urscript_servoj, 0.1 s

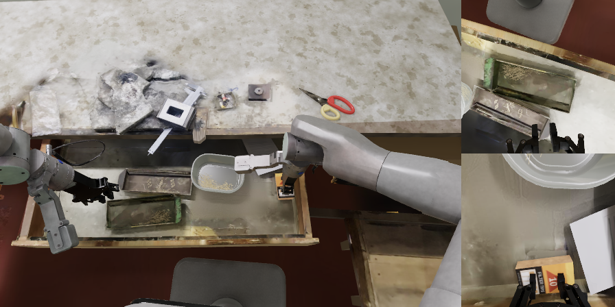R joints 89 34 -115 -92 34 50 46, 402 -157 30, 0 0 -100, 100 -1 0, 29. L joints -122 85 128 -113 -2 -41 -73, 311 303 147, -1 -26 -97, -37 90 -24, 16. Camera 134 -12 843, 40 2 -92, 5 -100 0
servoj([1.5462, 0.5897, -1.9994, -1.6116, 0.5966, 0.8708, 0.7990]) # right
rq_move(150) # right
servoj([-2.1291, 1.4883, 2.2346, -1.9731, -0.0265, -0.7120, -1.2709]) # left
rq_move(195) # left

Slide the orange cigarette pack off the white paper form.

servoj([1.5334, 0.5577, -1.9808, -1.6145, 0.6137, 0.9048, 0.7845]) # right
rq_move(151) # right
rq_move(191) # left
